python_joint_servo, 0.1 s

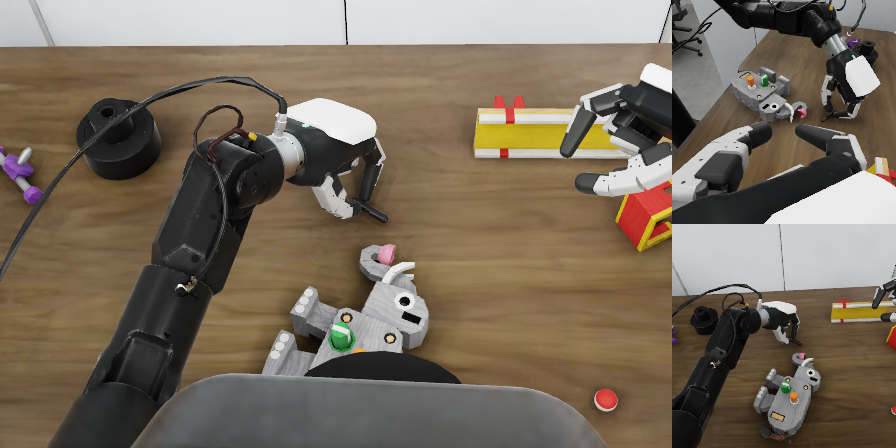R joints -36 -49 26 -1 21 17 32, 465 -183 191, -21 87 -44, 97 24 2, 23, tips -5 121 182, -5 162 177, -14 122 115, -33 124 111, -52 127 109. L joints -38 2 -9 37 59 -13 -43, 547 20 9, -24 -28 -93, 83 -55 -5, 7, tips 9 131 174, 7 156 172, 17 123 114, 36 124 110, 55 127 108. Camera -5 -6 864, 52 5 -85, 0 -100 -6
right.servo_j([-0.622, -0.863, 0.449, -0.025, 0.365, 0.305, 0.566])
right.gripper.move(0.023)
right.move_thumb(-0.005, 0.121, 0.182)
right.move_index(-0.005, 0.162, 0.177)
right.move_middle(-0.014, 0.122, 0.115)
right.move_ring(-0.033, 0.124, 0.111)
right.move_little(-0.052, 0.127, 0.109)
left.servo_j([-0.663, 0.036, -0.162, 0.646, 1.028, -0.219, -0.742])
left.gripper.move(0.007)
left.move_thumb(0.009, 0.131, 0.174)
left.move_index(0.007, 0.156, 0.172)
left.move_middle(0.017, 0.123, 0.114)
left.move_ring(0.036, 0.124, 0.110)
left.move_little(0.055, 0.127, 0.108)

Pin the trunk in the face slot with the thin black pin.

right.servo_j([-0.638, -0.924, 0.521, -0.103, 0.325, 0.337, 0.461])
right.gripper.move(0.030)
right.move_index(-0.004, 0.161, 0.177)
left.servo_j([-0.787, 0.028, -0.298, 0.800, 0.959, -0.282, -0.621])
left.gripper.move(0.000)
left.move_thumb(0.009, 0.130, 0.175)
